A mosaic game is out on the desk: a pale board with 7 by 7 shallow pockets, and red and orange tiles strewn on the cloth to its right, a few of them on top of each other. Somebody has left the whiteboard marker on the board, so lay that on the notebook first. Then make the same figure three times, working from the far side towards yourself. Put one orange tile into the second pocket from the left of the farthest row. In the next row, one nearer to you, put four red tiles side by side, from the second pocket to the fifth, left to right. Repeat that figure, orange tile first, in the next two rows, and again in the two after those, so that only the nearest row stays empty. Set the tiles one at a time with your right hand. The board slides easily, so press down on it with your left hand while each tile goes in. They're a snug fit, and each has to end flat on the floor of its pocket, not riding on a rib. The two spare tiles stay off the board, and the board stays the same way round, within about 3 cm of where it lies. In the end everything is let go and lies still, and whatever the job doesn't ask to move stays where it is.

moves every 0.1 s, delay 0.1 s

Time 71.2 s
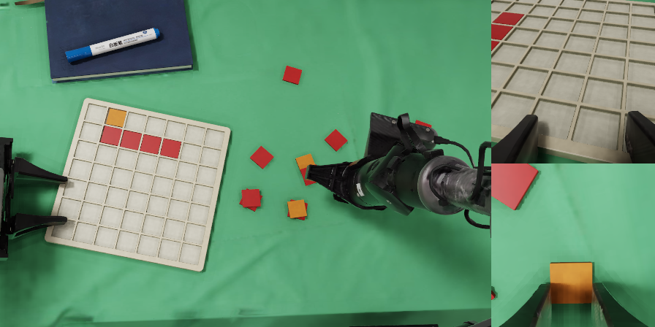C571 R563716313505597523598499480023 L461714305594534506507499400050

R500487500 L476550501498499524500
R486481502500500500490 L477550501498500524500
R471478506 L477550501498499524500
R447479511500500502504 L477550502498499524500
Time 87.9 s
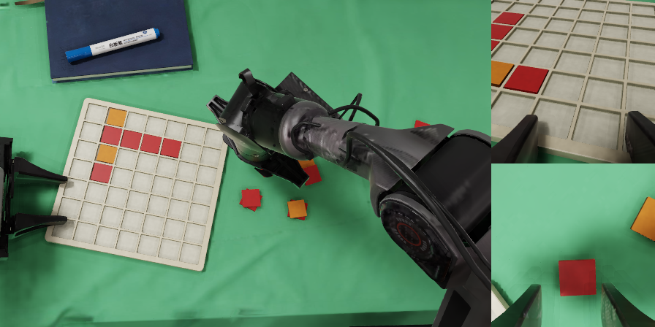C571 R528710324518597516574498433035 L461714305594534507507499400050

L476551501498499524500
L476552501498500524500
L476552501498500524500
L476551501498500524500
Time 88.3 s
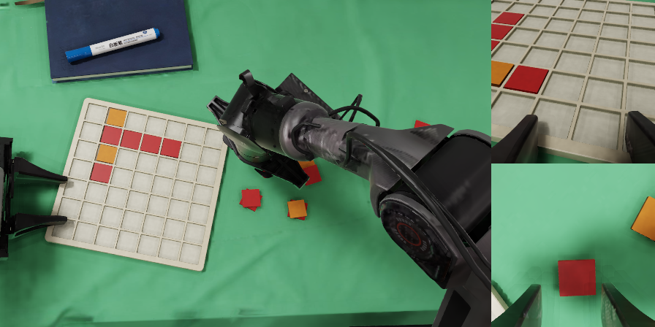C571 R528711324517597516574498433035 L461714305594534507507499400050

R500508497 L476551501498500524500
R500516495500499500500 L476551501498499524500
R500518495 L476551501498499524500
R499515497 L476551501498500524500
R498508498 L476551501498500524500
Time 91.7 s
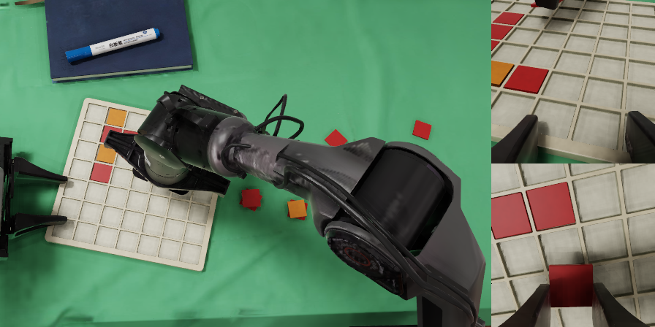C571 R492710313495600507594507467024 L461714305594534507507499400050

R452499495498490506500 L476551501498500524500
R464501498499494504500 L476551501498500524500
R477503502500497503500 L476551501498499524500
R484504506 L476551501498499524500
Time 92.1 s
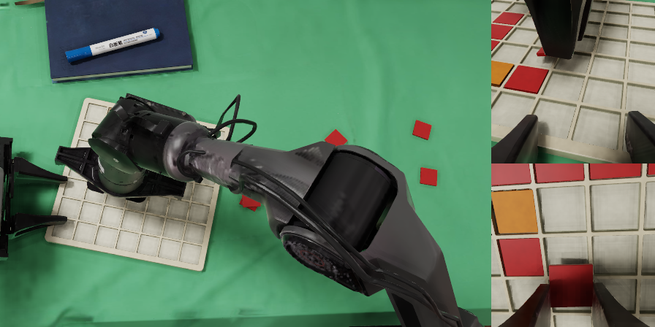C571 R479713309490599502597511478024 L461714305594534507507499400050

R491501508 L476551501498500524500
R495501508 L476551501498500524500
R501501508 L476551501498499524500
R505502508 L476551501498500524500
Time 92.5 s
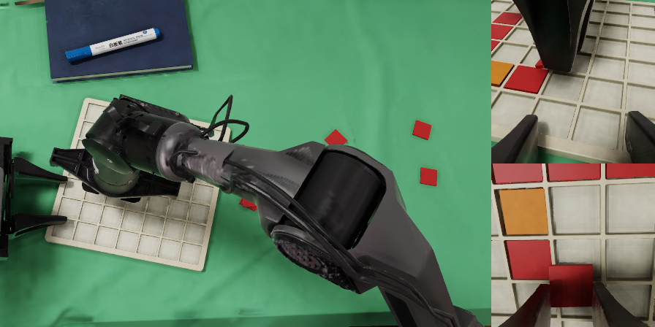C571 R477714310489599502597511479024 L461714305594534507507499400050

R508502509502500500500 L476551501498500524500
R512502511 L476552501498499524500
R511502512503500496500 L476551501498499524500
R510502514504500494500 L476551501498500524500
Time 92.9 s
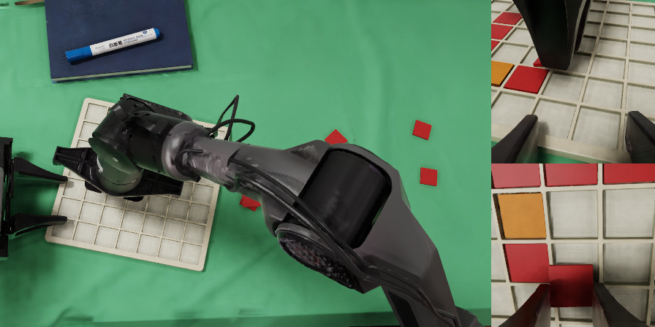C571 R478714310488599503597513479024 L461714305594534507507499400050

R508501513504500495500 L476551501498500524500
R505501510502501496500 L476551501498500524500
R505501507 L476551501498499524500
R504501506 L476551501498499524500
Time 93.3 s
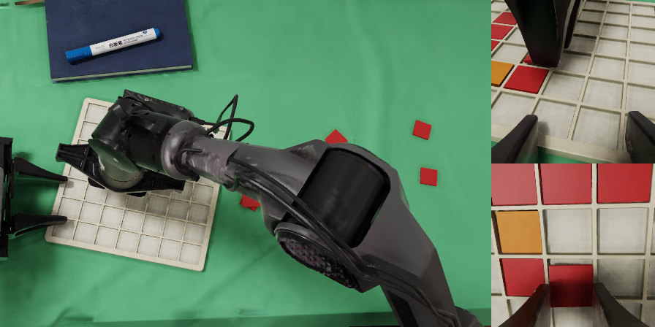C571 R479714312490599506597511480024 L461714305594534507507499400050

R504501506 L476551501498500524500
R504501506 L476551501498500524500
R504501505 L476551501498499524500
R504500504 L476550501498499524500
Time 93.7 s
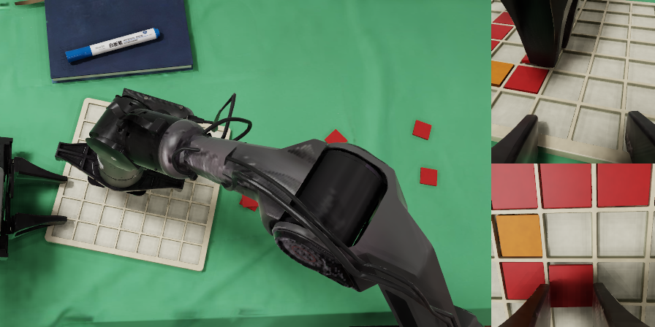C571 R479714313491599506597510480024 L461714305594534507507499400050

R503500503 L476550501498500524500
R503500503 L477550501498500524500
R503500502 L477550501498499524500
R503500502 L477550501498499524500
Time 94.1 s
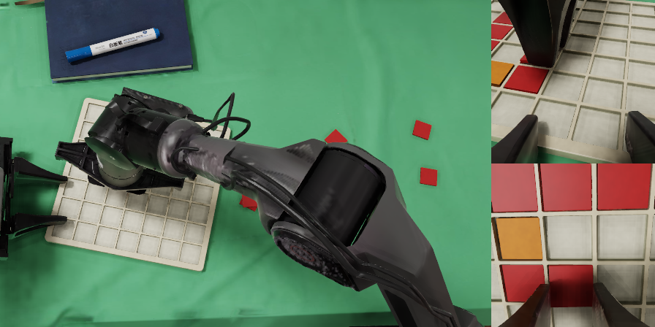C571 R479714313492599506598509480024 L461714305594534507507499400050

R503500502 L477550501498500524500
R503500502 L477550501498500524500
R502500502500500500514 L477550501498499524500
R502500502500500500511 L477550501498499524500
R502500501500500500505 L477549501498500524500
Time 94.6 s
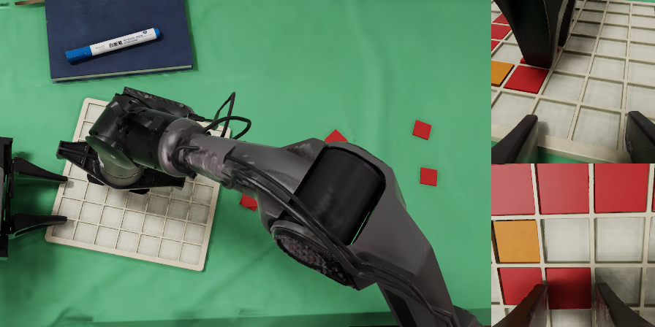C571 R481715314493600506597508479032 L461714305594534507507499400050

R494497497 L477549501498500524500
R492497495501498502500 L477549501498499524500
R493497496 L477549501498499524500
R492491497 L477549501498500524500
R492486497 L477549501498500524500
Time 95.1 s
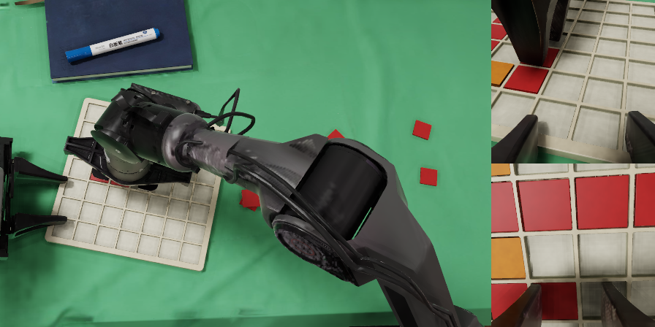C571 R482715315494600506597507479035 L461714305594534507507499400050

R503481500 L477550501498499524500
R513476504501501502500 L477550501498499524500
R536476509502506501500 L477550501498500524500
R555481513502510499500 L477550501498500524500
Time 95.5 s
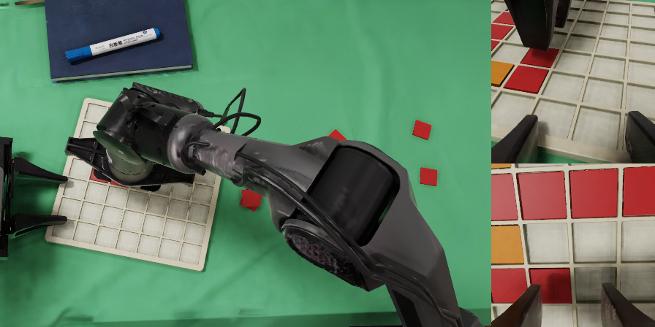C571 R486710314495600506597506478035 L461714305594534507507499400050

R569486518504515497500 L477550501498500524500
R573489521506518497500 L476550501498500524500
R574491522507521496500 L477550501498499524500
R574492522507522496500 L477550501498499524500
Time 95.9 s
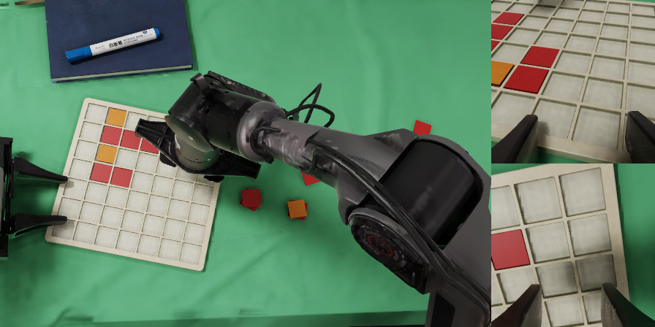C571 R509708318502600508593501464035 L461714305594534507507499400050

R575494522507522495500 L476550501498500524500
R575495521507522495500 L476550501498500524500
R574497520506520496500 L476550501498499524500
R572498520506518497500 L476550501498500524500
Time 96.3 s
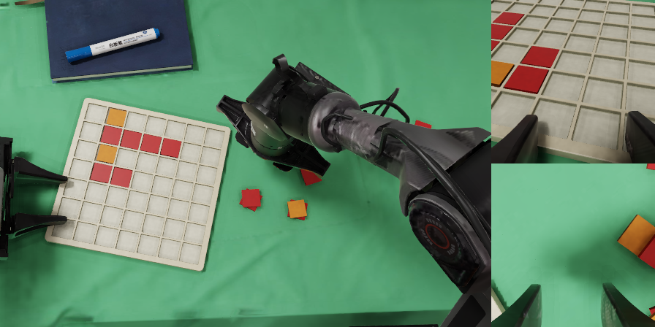C571 R535707325513599512581497442035 L461714305594534507507499400050

R562500518505514498500 L476550501498500524500
R553502516505510498500 L476550501498499524500
R531506512504506500500 L476551501498499524500
R513510508504502501500 L476550501498500524500
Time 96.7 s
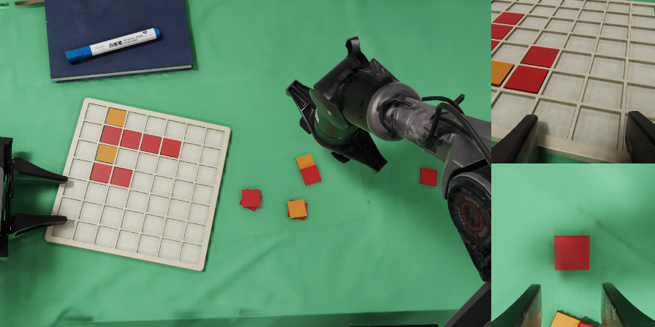C571 R557709329519597512570495429035 L461714305594534507507499400050

R501507506503500501500 L476550501498500524500
R498505504 L476551501498499524500
R498501504 L476551501498499524500
R498500503 L476550501498500524500
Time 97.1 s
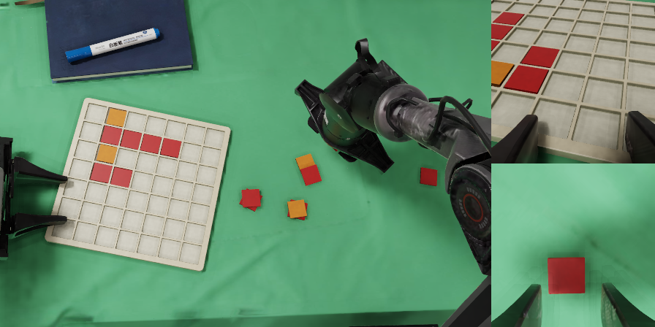C571 R558711330518597514570497429035 L461714305594534507507499400050

R498500503 L476550501498500524500
R498500503 L476551501498500524500
R498500503 L476551501498499524500
R499500503 L476551501498499524500
R499500502 L476551501498500524500
R499499502 L476551501498500524500
R499499502 L476551501498500524500
L476551501498500524500
L476551501498500524500
L476551501498499524500
L476551501498499524500
R498507501501501500500 L476551501498500524500
R497514500 L476551501498500524500
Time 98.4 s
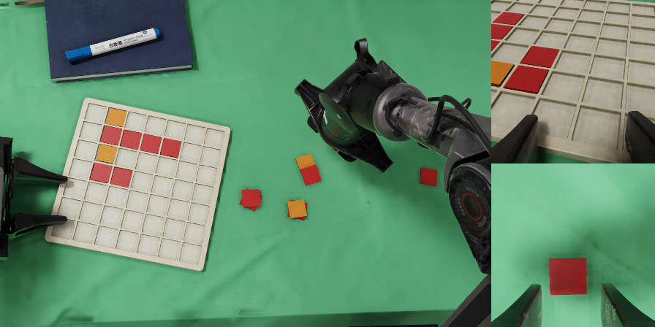C571 R558711331518597515570498428035 L461714305594534507507499400050

R497516500 L476551501498500524500
R499515498 L476552501498500524500
R500510495 L476552501498499524500
R501507492 L476551501498499524500
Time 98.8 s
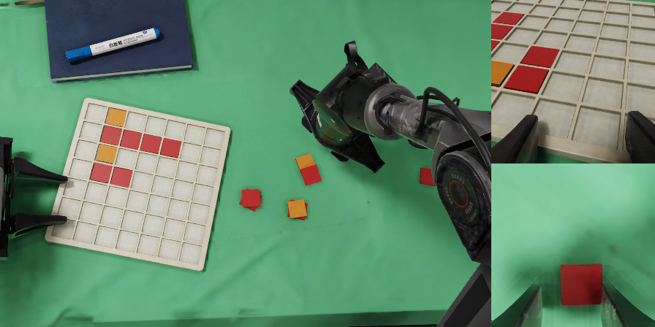C571 R556715332518597517569500428035 L461714305594534507507499400050

R502505491 L476551501499500524500
R502504490 L476551501498500524500
R503504490497500500485 L476551501498500524500
R503504490497501500485 L476551501498499524500
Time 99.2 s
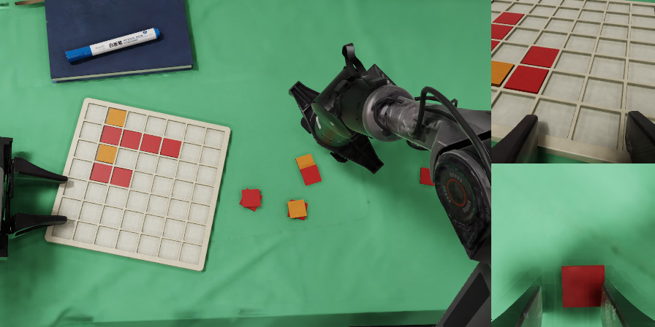C571 R556716332518597517570500428031 L461714305594534507507499400050

R502504491498501500493 L476551501498500524500
R502504491 L476551501498500524500
R502504491 L476551501498499524500
R502504492 L476551501498500524500
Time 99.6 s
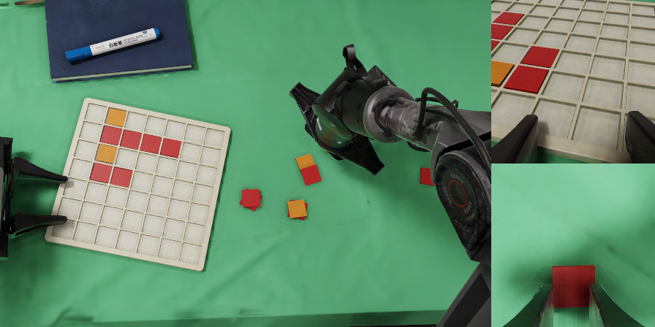C571 R556716332517597517570500428021 L461714305594534507507499400050

R502504493 L476551501498500524500
R502504493 L476551501498500524500
R502503493 L476551501498500524500
R502503494 L476552501498499524500
R502504494 L476552501498499524500
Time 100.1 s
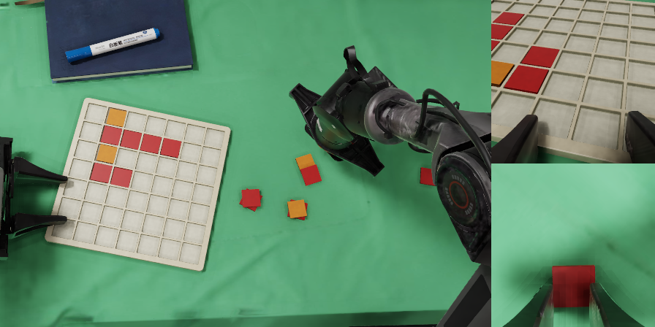C571 R556716331517597518570501428021 L461714305594534507507499400050

R502503494 L476551501498500524500
R502503494 L476551501498500524500
R502503494 L476551501498500524500
R502500495 L476551501498500524500
R502496495 L476551501498499524500
R502491495 L476551501498499524500
R502486495 L476551501499500524500
R502482497499500499518 L476551501499500524500
R501479500500499499518 L476551501498500524500
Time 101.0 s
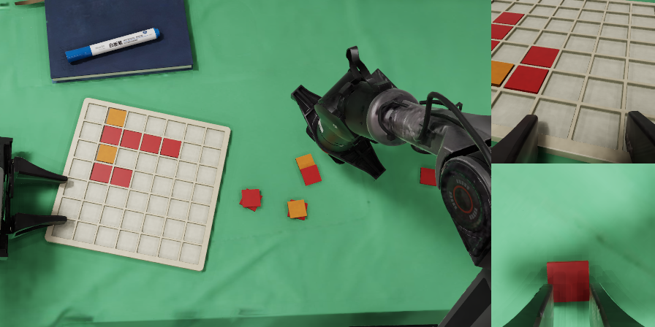C571 R557714329517597515568499427029 L461714305594534507507499400050

R501478504500499499509 L476552501498500524500
R500478508 L476552501498500524500
R499481511 L476552501498500524500
R499484511 L476551501498499524500
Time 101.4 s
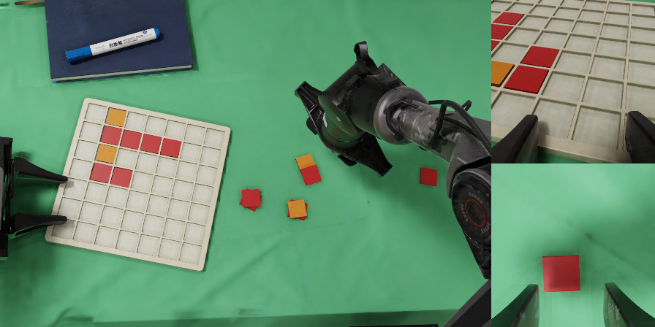C571 R557709330518597514569497428038 L461714305594534507507499400050

R500487509 L476551501499500524500
R500490507 L476551501498500524500
R500496506 L476551501498500524500
R500502506 L476551501498499524500
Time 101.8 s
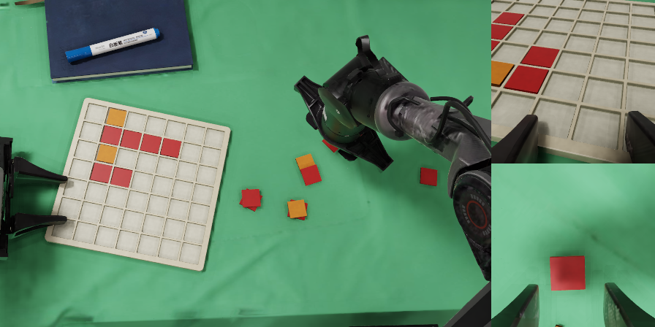C571 R557708330518597514569497428038 L461714305594534507507499400050

R500505506 L476551501498499524500
R500508505 L476551501498500524500
R501506504 L476550501498500524500
R502503503 L476550501498499524500
R502500504 L476550501498499524500
